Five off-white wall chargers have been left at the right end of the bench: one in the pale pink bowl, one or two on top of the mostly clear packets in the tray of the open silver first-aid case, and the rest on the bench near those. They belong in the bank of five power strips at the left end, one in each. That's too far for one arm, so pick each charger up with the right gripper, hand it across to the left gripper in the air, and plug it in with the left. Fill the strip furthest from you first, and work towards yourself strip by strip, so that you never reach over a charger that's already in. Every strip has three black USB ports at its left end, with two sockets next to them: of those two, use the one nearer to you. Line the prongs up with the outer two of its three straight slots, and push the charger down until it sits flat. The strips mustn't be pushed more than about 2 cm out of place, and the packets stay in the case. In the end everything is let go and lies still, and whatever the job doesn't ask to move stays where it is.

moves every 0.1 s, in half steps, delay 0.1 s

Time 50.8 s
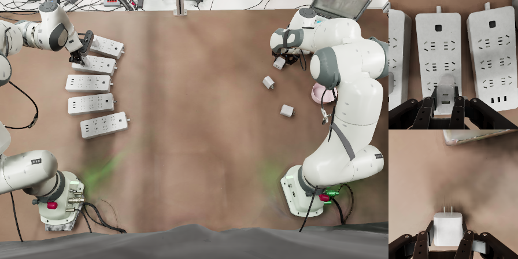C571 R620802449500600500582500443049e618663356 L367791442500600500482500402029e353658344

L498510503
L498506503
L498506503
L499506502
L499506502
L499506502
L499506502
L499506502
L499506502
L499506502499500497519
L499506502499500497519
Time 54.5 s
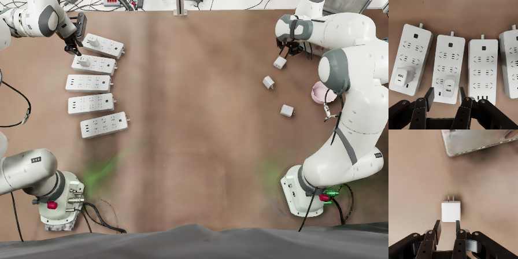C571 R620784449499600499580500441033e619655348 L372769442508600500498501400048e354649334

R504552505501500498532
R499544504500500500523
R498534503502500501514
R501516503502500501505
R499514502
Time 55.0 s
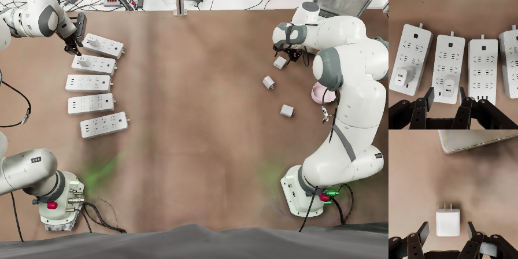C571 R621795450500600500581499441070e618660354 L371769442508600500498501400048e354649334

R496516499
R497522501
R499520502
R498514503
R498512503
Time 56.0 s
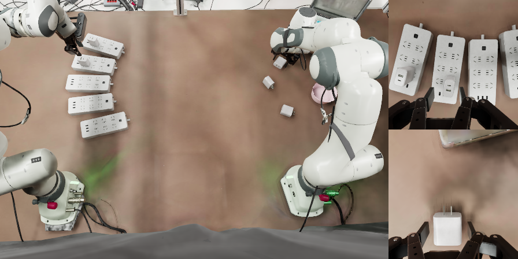C571 R621802450500600500581499441070e618664356 L371769442508600500498501400048e354649334

hold
hold
hold
hold
R500500500500500500460
R500500500500500500460
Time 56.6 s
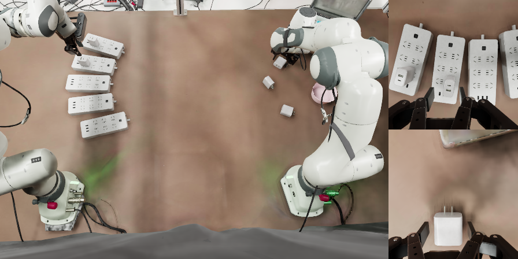C571 R621802450500600500581500441069e618664356 L371769442508600500498501400048e354649334

R500502500500500500460
R500502500500500500460
R500502500500500500460
R500502500500500500460
R500502500500500500460
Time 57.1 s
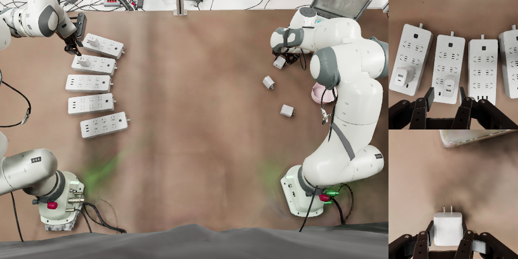C571 R621802450500600500581500441048e618663356 L371769442508600500498501400048e355649334

hold
R500472500 L500474500
R500444500 L500446500
R499420497 L500428500
R502422494 L503432499498498499500
R491434492498502499490 L513444499497486493500
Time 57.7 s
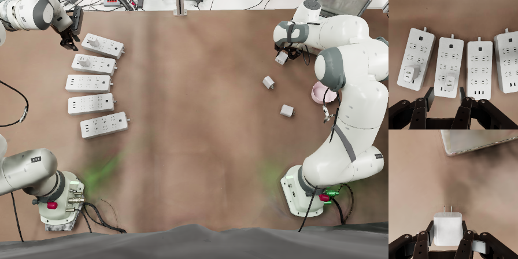C571 R620791451499600500581501441048e619658352 L372758442508600501499501400048e356646330

R479436491499504502490 L521444497498478489500
R464438486498508506490 L534448492498478489500
R459444482499512509490 L544454488498476489500
R450458481498514511490 L552466487496476488500
R443462481498514511490 L555472486496476488500
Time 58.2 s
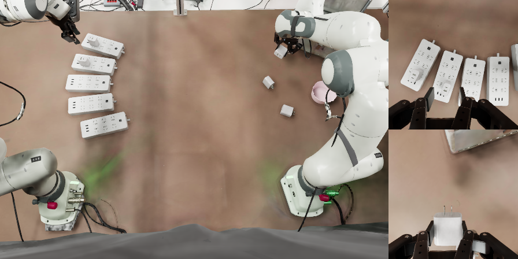C571 R613776448495600500576504435048e619651344 L380744440518598501518498402048e358642325

R438468478498512511490 L559478484496478488500
R438472478499512509490 L560482485495478489500
R436478477496514509490 L560486485493476488500
R435480479496514509490 L559490486493476488500
R437480480498512511490 L560492485495478489500
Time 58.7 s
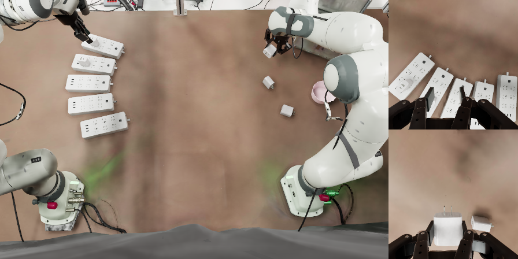C571 R596769444486599499567509426048e618648339 L395739436528596501538489408048e361640321

R438480478498512511490 L562492486495478489500
R435482479498514511490 L565492485493476488500
R435482479496514509490 L562494486493476488500
R434482480496512509490 L560494485493478488500
R435480479496512509490 L562494486492478487500
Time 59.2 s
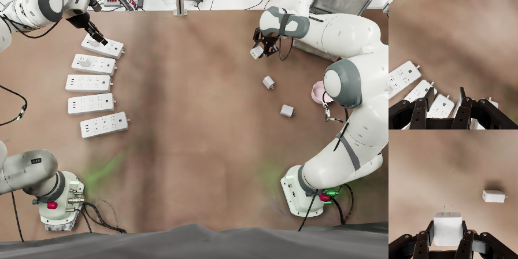C571 R579765439477597499557512419048e616646335 L412737431538592501555479419048e364639318

R435480479495512511490 L561494488492478487500
R436480477495512511490 L561494488491478489500
R437480480496514509490 L563494484491478489500
R437482480496514509490 L562492486491478489500
R433482477496512509490 L562492486491478489500
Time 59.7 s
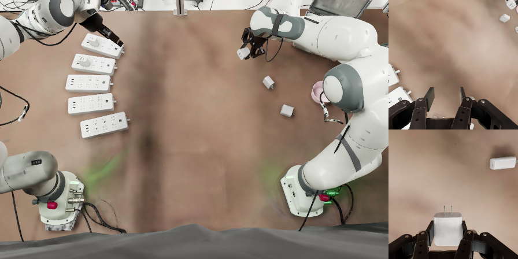C571 R563761434468595498546514412048e614645333 L429735427548588502566465434048e367638317

R435482479495512511490 L562494486489480488500
R437480480495512511490 L562492486489480488500
R437480480495512511490 L559494486489478488500
R437480480494512508490 L561494488489480488500
R435482479494512508490 L563494484487480487500
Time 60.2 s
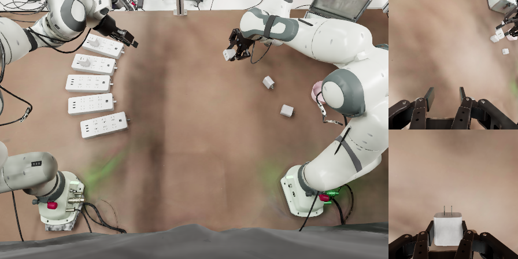C571 R545757429460591498535513407048e612644330 L445733422557582502573451452048e369638316

R434480480493512510490 L563492489486480488500
R436480481495512511490 L563494489486480488500
R437480482493512510490 L565496488486482488500
R434482480493512510490 L564496490487482487500
R433480482493510510490 L564498490484482487500
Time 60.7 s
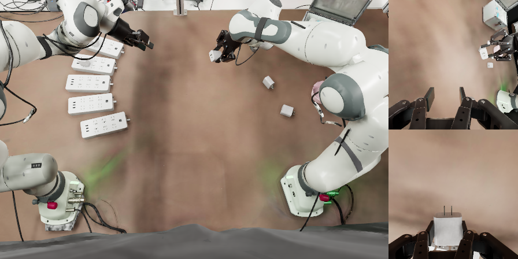C571 R529753424452588498523510403048e609644329 L462731418566576502573437473048e371639316

R434482483493510510490 L564500490484482487500
R433482482492510512490 L564502490484482487500
R433482482492512512490 L565502493484482487500
R439482484493510510490 L559506494486484488500
R449484486494508506490 L549508499488488490500
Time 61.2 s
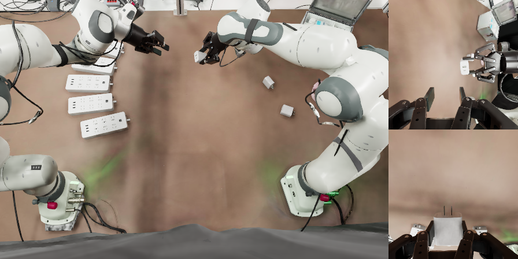C571 R512749419444583497513505401048e606645329 L478731414573568503568427494048e374640320

R459486490494506506490 L538510501490490493500
R477492495 L522506503495494497500
R481494497498504503490 L518508505
R482492495498504503490 L517512504
R476490493498502503490 L518514505
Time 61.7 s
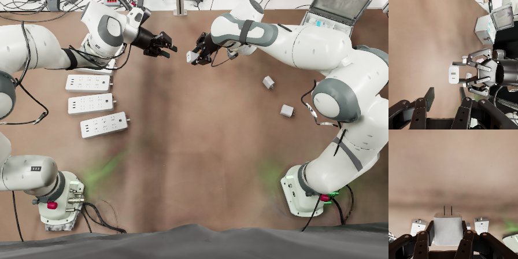C571 R504747417441580497508502400048e604646329 L485733413576565503565424502048e375642324

R480492494498502503490 L516512505
R483494496 L512508503
R484494495498502503490 L512510503498498499500
R483494496 L512510503
R483494496498504503490 L513510506
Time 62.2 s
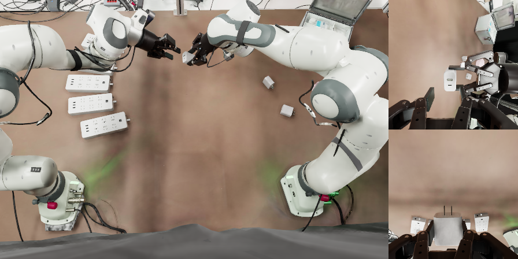C571 R500746415439579497506501400048e603646329 L488736413576565503565424503048e376644326

R489494498 L508504506
R494496498 L505502503
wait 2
R499496497
R499496497
R499496497
hold
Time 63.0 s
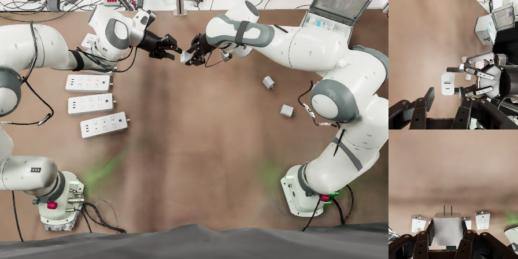C571 R498745415438578497505500400048e602646329 L490737414576564503564424503048e376645328

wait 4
L513510502499502497500
L528520502
L524518504
L519514503
L514508500
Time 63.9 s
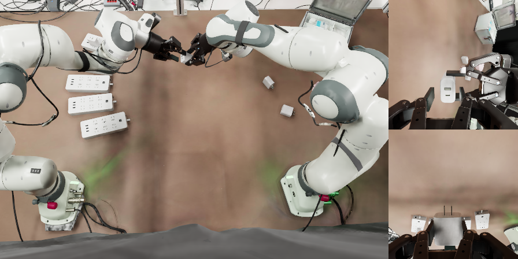C571 R498745415438578497505500400048e602646329 L494740414577564503564423503048e378648332

L519514500
L516514501
L511508502
L506504502
L507506500
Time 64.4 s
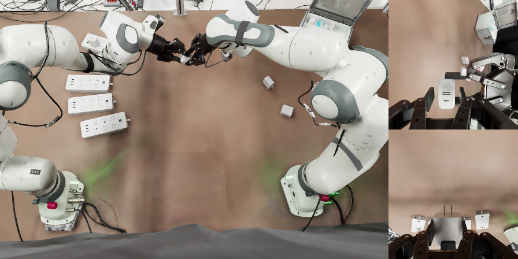C571 R498745415438578497505500400048e602646329 L498743414577564503564423503048e379650334

L509508501
L511510502
L508504503
hold
hold
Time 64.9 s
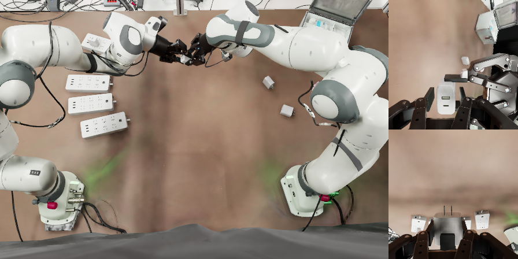C571 R498745415438578497505500400048e602646329 L500745415577564503564423503048e380652336

hold
hold
L498500499501500498460
L499500497501500498460
L501500498499500497460
L503500499500500500465
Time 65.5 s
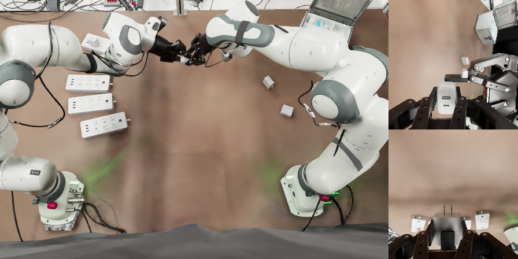C571 R498745415438578497505500400048e602646329 L500745414577563503563423503032e380652336

L500500500500500500470
L500500500500500500471
L500500500500500500471
hold
R499500502500500500522
R499500502500500500522
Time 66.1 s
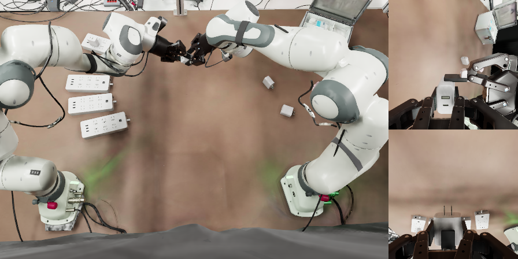C571 R498745415438578497505500400048e603646329 L500745414577563503563422503029e380651335

R516478501500500500522 L478482500
R535460502500500500516 L455464499
R554458495499500497507 L438456495502502501490
R560472489 L438464492503504502490
R560494485498502492500 L441482492508510506490
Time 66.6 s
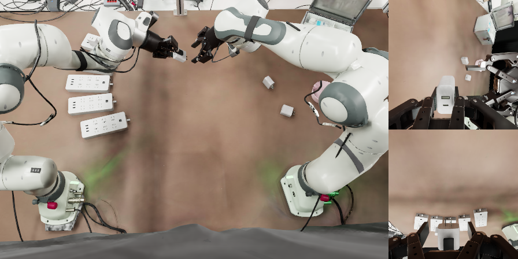C571 R506737415438578497504500400070e607642324 L490738415577564503564423501029e377646329

R564502483497504491500 L434488495514514512490
R565508481496504488500 L430494497514516514490
R564512480496504488500 L431498495516516513490
R561516480498506489500 L434506495516516513490
R562518479497504491500 L431510495514516514490
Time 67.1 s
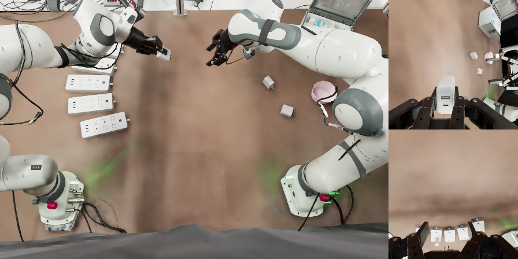C571 R521738411445583497501497400070e613638317 L473736414571571503570431483029e373641320

R562520479498504489500 L434510495514518514490
R561522480498504489500 L432512498514518514490
R559520479498506489500 L430516497514518514490
R560522478498506489500 L433514496513518513490
R562522479498506489500 L433514496513518513490
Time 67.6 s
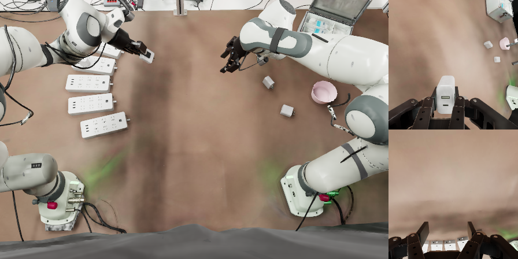C571 R537743406452588497496494400070e618636311 L456740414561579503574444462029e371638314

R559522479499504490500 L432516498513520513490
R561522480499504490500 L434516495513520513490
R561520480498506489500 L433516496511520512490
R562520479498506489500 L433516496510520514490
R562520479498504489500 L433516496510520514490
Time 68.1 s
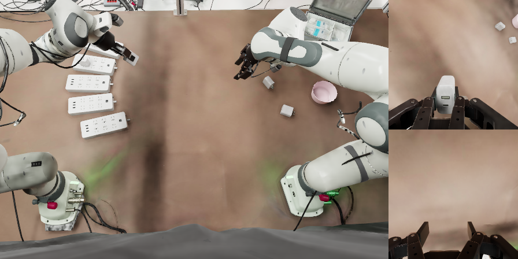C571 R552748401460592497490493401070e622634305 L438744414552585502571458443029e370636310

R562522479499504490500 L435516497510520514490
R561520480501506488500 L433516496510520514490
R559520479501506488500 L432516498510520514490
R559520479498506489500 L432516498510520514490
R561522480498506489500 L433516496508520513490
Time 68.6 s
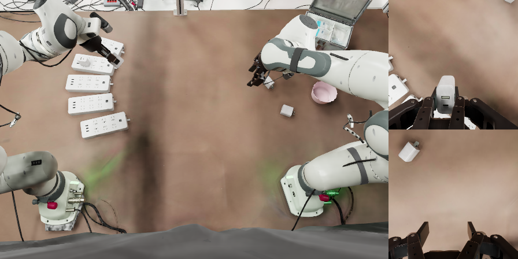C571 R567753396468595498484493401070e626633299 L420748414541591502563473427029e369635308

R563522481499504490500 L433516496507522514490
R560520478501504488500 L433514496507522514490
R562520479501506488500 L433514496506522513490
R561520480501506488500 L433514496507522512490
R561520480499506490500 L432516498506522513490
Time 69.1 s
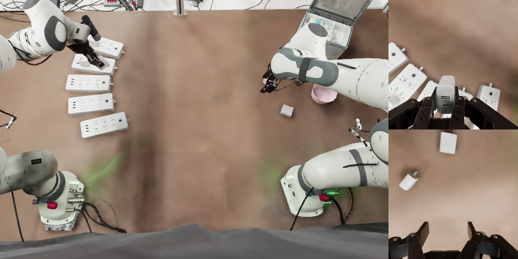C571 R583758391477597498479493403070e628633293 L403752413531595501549485414029e367635307

R561520480499506490500 L432516498506522513490
R561520480501504488500 L435516497506522513490
R561520480501504488500 L433520499506522513490
R561520480501506488500 L433522499504522515490
R561522480501506488500 L438524500503522514490
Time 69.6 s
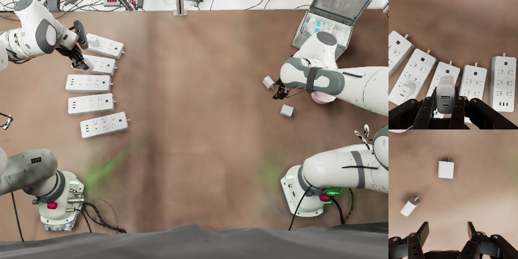C571 R598763386485599499473495404070e629633288 L385757413519598501531495405029e365635307

R561522480501506488500 L437526501504522512490
R558524481499506490500 L437534501504522512490
R558524481502506489500 L441538499503524514490
R557530483502504489500 L451546501501524513490
R557532480501504488500 L455550503501522513490
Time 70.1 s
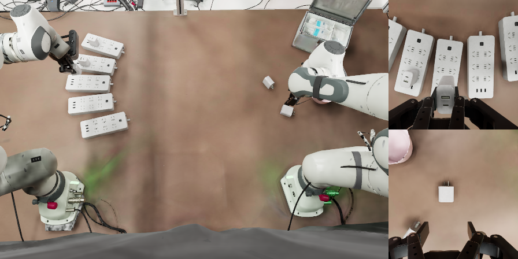C571 R613769381494600499467497405070e629633286 L369765412508600500511500401029e362636310

R548536486499504490500 L470554502501516510490
R534534492500504493500 L484550502502512508490
R523532494 L496540502501508506490
R515518496 L496522502
R508516498 L496516502
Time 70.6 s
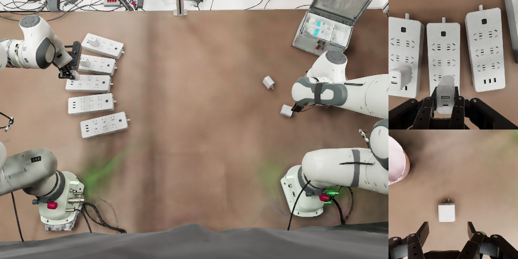C571 R623777378499600499464499407070e628633290 L364777412501600500498500400029e359639318

R503520499 L498518503
R502524501 L501524503
R502520501 L501520503
R503514499 L499514502
R503514499 L499512502
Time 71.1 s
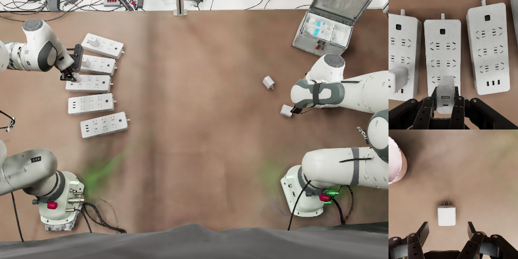C571 R623781378499600499464499407070e628633294 L364781412501600500498500400029e358640321

R503516499 L500516500
R503516499 L501516503
R503510499 L499508502
R503504499
hold
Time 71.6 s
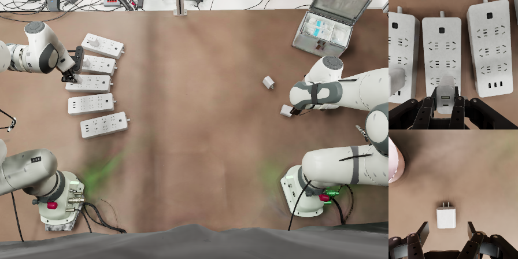C571 R623784377499600499464499407070e628633298 L364784412501600500498500400029e357641323

hold
hold
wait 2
R498512503 L500512500
R496524507501500498500 L499522497
R496532509 L499524497
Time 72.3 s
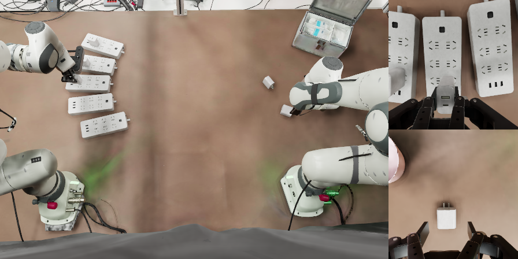C571 R623785378499600499465499406070e628633299 L364785412500600500498500400029e357642323

R496528509 L498516499
R497524508500498500500 L502504501
R496524509 L504504501
R497526508 L507504500
R497524508 L507506500
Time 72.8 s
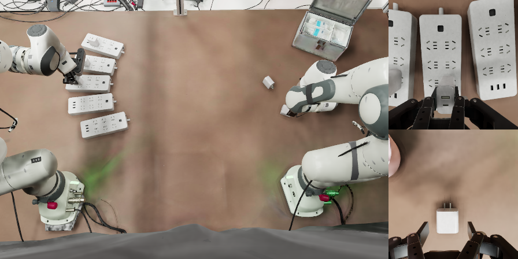C571 R622792379500600500466500406070e627635310 L364788412500600500498500400029e357643325

R498522503 L504504501
R499520502 L503504499
R501520503 L500504500
R501520503 L497504501
R501512503 L497504501
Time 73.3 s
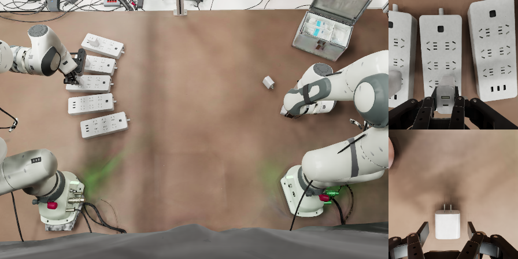C571 R622798380500600500466500406070e627637317 L364788412500600500498500400029e357643325

R501510503 L496502499
R501510503 L493500500
R501510503 L493500500
R502510501 L494502501
R502510501
